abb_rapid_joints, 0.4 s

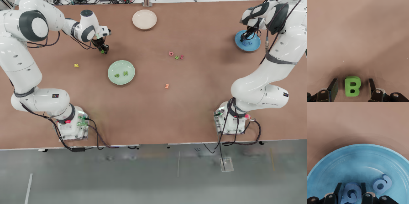R joints -19 33 -2 -112 3 146 -54, 576 -742 27, 0 0 -100, 52 -85 0, 30. L joints -1 29 -17 -125 16 151 0, 513 359 10, -1 0 -100, -50 -87 0, 48. Camera -279 -1 1122, 31 -1 -95, -3 -100 0
T_ROB_R: MoveAbsJ [-18.8,32.8,-2.4,-112.4,2.7,145.6,-53.9], vmax, fine, tool0;
T_ROB_R: g_MoveTo 30.2;
T_ROB_L: MoveAbsJ [-0.7,28.5,-17.0,-125.5,16.2,150.8,-0.1], vmax, fine, tool0;
T_ROB_L: g_MoveTo 48.1;

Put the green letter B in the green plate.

T_ROB_R: MoveAbsJ [-18.8,32.8,-2.4,-112.4,2.8,145.6,-54.0], vmax, fine, tool0;
T_ROB_R: g_MoveTo 0.2;
T_ROB_L: MoveAbsJ [-0.8,27.9,-17.0,-125.6,16.1,150.4,0.0], vmax, fine, tool0;
T_ROB_L: g_MoveTo 8.1;
